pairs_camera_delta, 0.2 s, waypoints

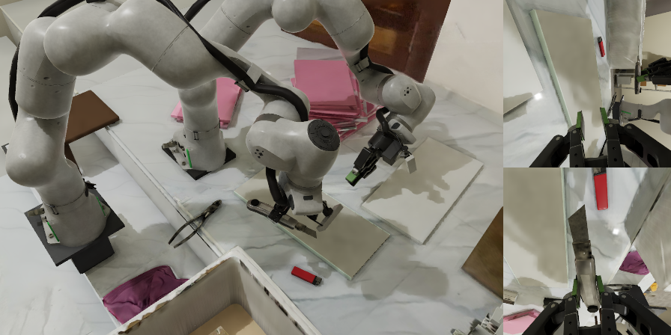R 68 119 1049, -20 53 83, -55 64 -54, 30. L 296 36 1212, -66 75 -4, -36 -36 -86, 31. Camera 970, 0 -71 -70

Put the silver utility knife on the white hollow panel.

R: position x=+20 y=-6 z=+64 rotation rx=-0.1 ry=+4.9 rz=+4.1 grip=-30 | L: position x=-40 y=-35 z=+36 rotation rx=+10.4 ry=+8.9 rz=+0.9 grip=+11
